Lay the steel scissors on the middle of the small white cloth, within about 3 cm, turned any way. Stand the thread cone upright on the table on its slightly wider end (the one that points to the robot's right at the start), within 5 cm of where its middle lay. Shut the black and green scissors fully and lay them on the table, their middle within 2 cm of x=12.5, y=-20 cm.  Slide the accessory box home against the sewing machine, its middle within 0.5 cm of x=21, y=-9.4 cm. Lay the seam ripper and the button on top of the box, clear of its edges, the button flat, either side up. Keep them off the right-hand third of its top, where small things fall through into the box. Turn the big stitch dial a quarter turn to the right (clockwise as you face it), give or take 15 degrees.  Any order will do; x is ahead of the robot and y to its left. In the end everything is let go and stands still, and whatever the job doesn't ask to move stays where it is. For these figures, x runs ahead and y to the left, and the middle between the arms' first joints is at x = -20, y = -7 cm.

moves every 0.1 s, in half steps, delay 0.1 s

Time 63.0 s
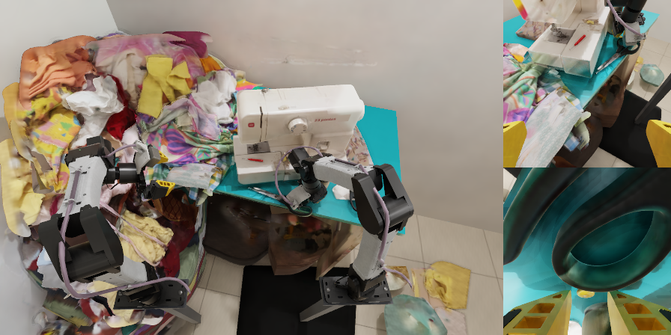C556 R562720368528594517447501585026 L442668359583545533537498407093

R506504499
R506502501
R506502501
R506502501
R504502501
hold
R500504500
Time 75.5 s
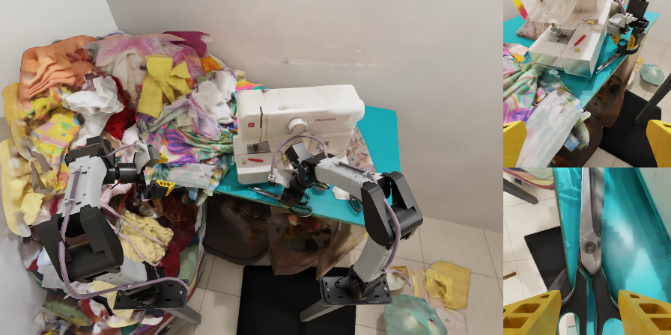C556 R533712362473596509534501594042 L442668359583545533537498407093

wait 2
R495512503500498500500
R491524502
R492530500
R496540491494496497500
R497548485491496494500
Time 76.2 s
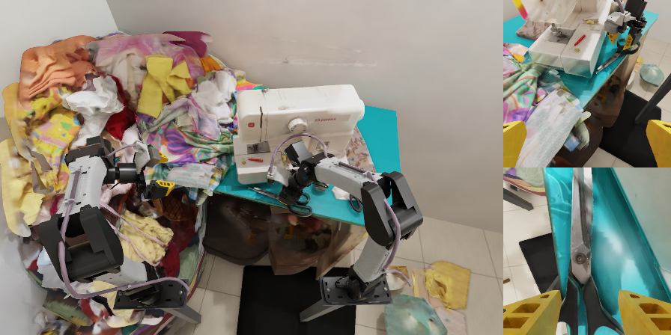C556 R531712365470594514534497594042 L442668359583545533537498407093

R499554482489496494500
R502554480487496493500
R504554478487498493500
R502556478487498493500
R504552476487498493500
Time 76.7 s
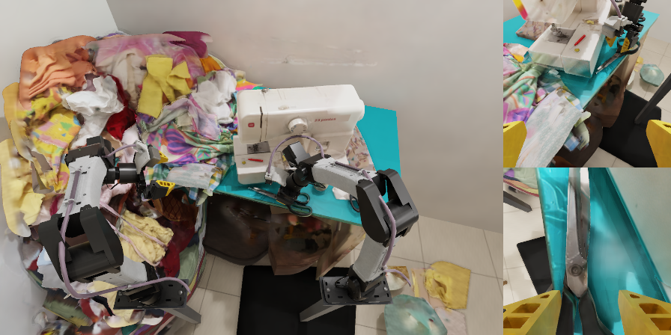C556 R530715367469594515533496594042 L442668359583545533537498407093

R507548473487498493500
R509544473487498493500
R510544471487498493500
R510544471487498492500
R510544471487498492500
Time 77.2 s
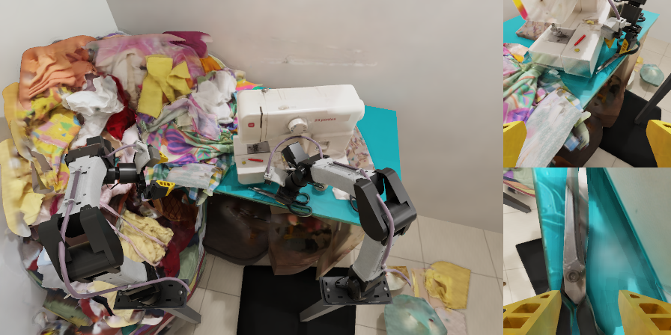C556 R530716366469594514533497594042 L442668359583545533537498407093

R509536475489498494500
R507520485493500497500
R503506494
hold
hold
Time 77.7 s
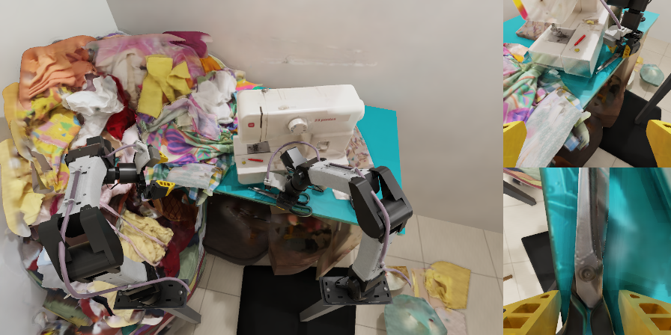C556 R530720363472595509532500595042 L442668359583545533537498407093

R500502498500500500460
R500502498500500500460
R502502498500500500470
R502502498500500500470
R500502498500500498470
R506470511504502501490
R512440525509502504490
R527446530509494504490
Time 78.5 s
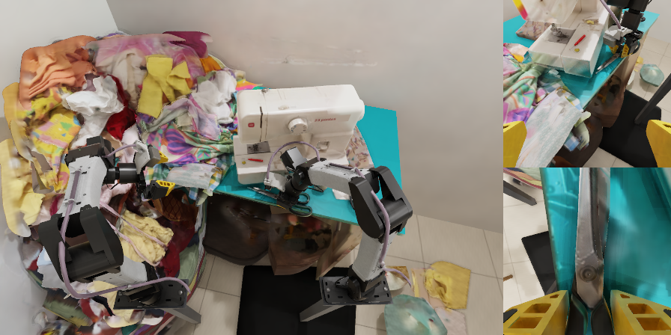C556 R531720362473596507532502595030 L442668359583545533537498407093

R531452539511484504490
R532456547513480507490
R517464540515480507490
R504476531513482507490
R498484522509486506490
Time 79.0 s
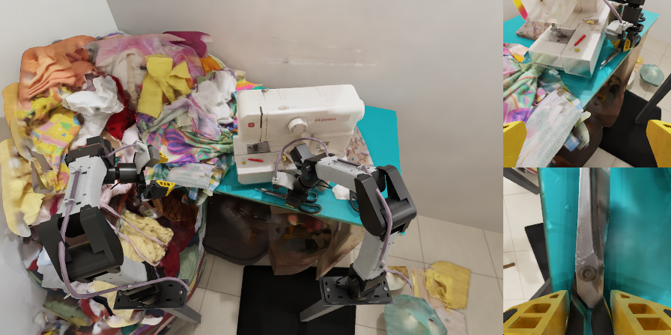C556 R538719363474596504526503597030 L442668359583545533537498407093

R501488518507488505490
R503494517507492505490
R503492517507494503490
R499498514506494503490
R500502512506496503490
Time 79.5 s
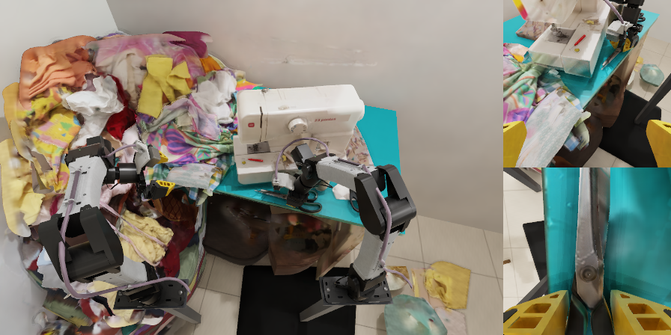C556 R538720364473596503521503598030 L442668359583545533537498407093

R500502512504496503490
R500498510
R502498509
R502498509
R502498511
R502498509
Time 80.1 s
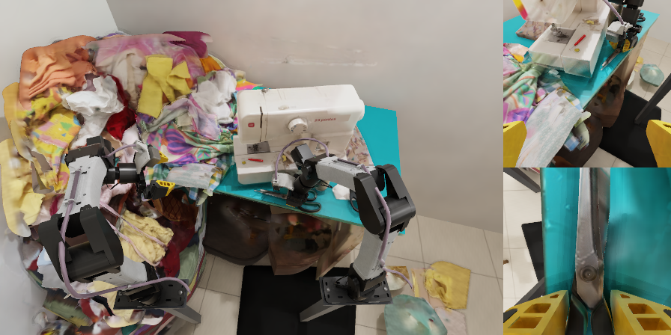C556 R538720364472596504520502598030 L442668359583545533537498407093

R502498509
R502498509
R502498509
R502498509
R501498506
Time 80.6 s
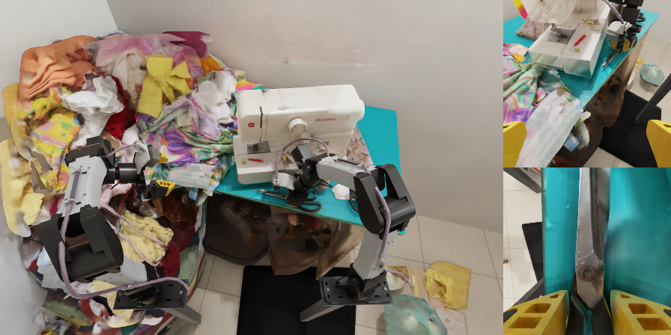C556 R538720365471596504519502598030 L442668359583545533537498407093

R501498504
R501498504
R501498504
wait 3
R500498502502502500514
R500498502502502500513
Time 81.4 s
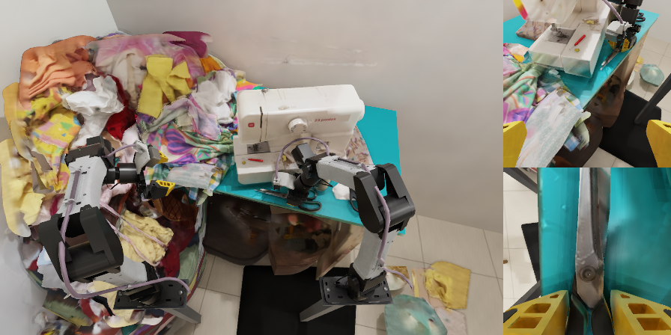C556 R538720365471596504519502598031 L442668359583545533537498407093

R500498502502502500511
hold
hold
hold
R499470508506500503500
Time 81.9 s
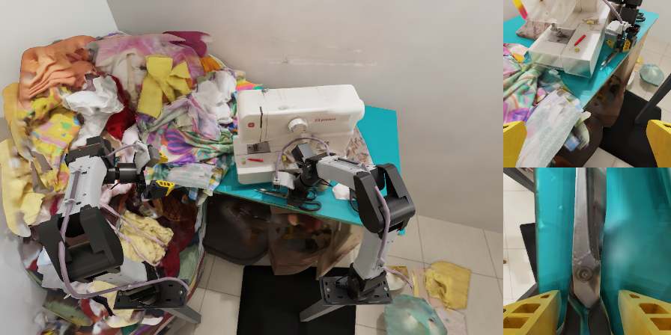C556 R538720366471596505520501598042 L442668359583545533537498407093

R499442518511500504500
R501412516513500505500
R503388517517500505500
R501394506528500501500
R499414494537498499500
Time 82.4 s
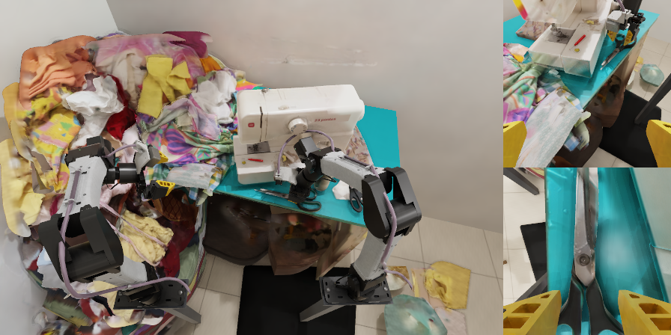C556 R539709367470595510521496598042 L442668359583545533537498407093

R500428490542500494507
R499438484542502492507
R502440490542504492507
R505440493544508492500
R507440495545508490505
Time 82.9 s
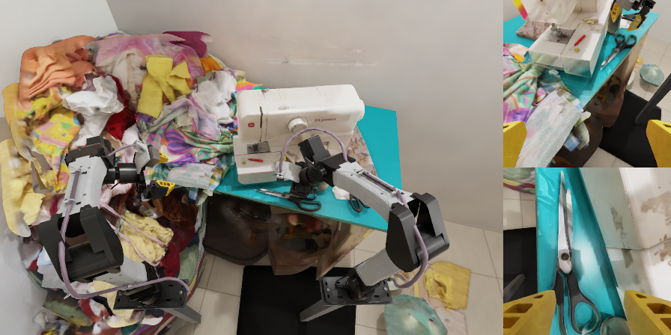C556 R538694368471587540521465591052 L442668359583545533537498407093

R509440494545508490500
R511442496545508490505
R511442496547510490500
R511442496547510489506
R513442494545510488500
